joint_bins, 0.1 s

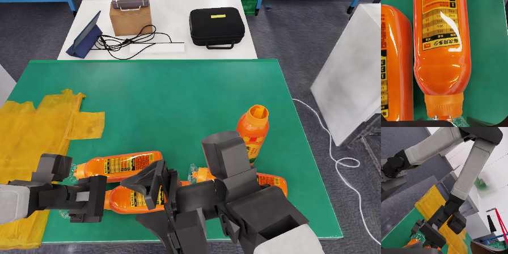R joints 22 73 57 -31 -72 -99, 236 6 311, -16 96 -22, 55 27 79, 74. L joints -4 101 44 -15 27 83, 319 186 33, 24 -48 -84, -97 -4 -25, 63. Camera 108 -92 715, 58 0 -81, 2 -100 1

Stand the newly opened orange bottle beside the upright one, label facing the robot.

128 128 128 128 128 128 255 128 124 131 122 128 128 78
